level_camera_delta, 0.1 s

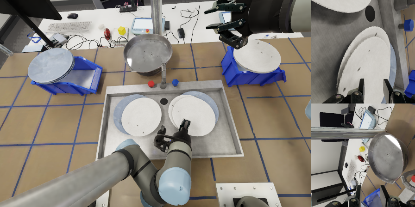R 130 205 324, -45 54 71, 28 84 -46, 31. L 98 564 147, 24 68 70, 24 -74 63, 31. Camera 687, -5 91 41, 100 6 0

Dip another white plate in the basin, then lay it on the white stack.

R500500500500500500499 L553529429505497480501
